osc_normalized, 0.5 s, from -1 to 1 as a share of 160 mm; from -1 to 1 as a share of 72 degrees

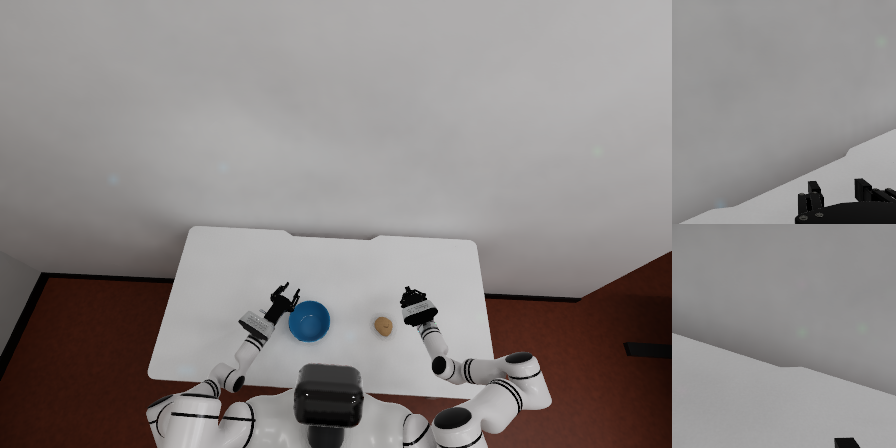R 433 -240 144, 83 19 -52, 32 -93 18, 0. L 402 156 164, 89 -40 -21, -43 -89 -12, 37. Camera 9 -13 1320, 49 3 -87, 6 -100 0

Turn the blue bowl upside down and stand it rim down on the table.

[-0.372, 0.352, -0.107, -0.114, 0.355, 0.184, 1.00, -0.523, -0.243, -0.124, 0.078, 0.126, -0.170, -0.16]
